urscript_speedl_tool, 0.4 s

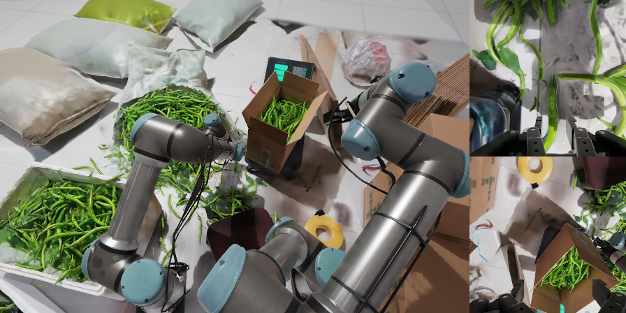R 321 586 528, -2 88 48, -100 1 -6, 88. L -8 1183 801, 33 94 -6, -93 34 17, 34. Camera 1228, 0 82 57, 100 0 0

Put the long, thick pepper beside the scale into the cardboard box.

speedl(in_tool([0.000, 0.000, 0.000, 0.00, 0.00, 0.00]), a=5) # right
rq_move(0) # right
speedl(in_tool([-0.001, 0.000, 0.041, 0.00, 0.00, 0.00]), a=5) # left
rq_move(180) # left
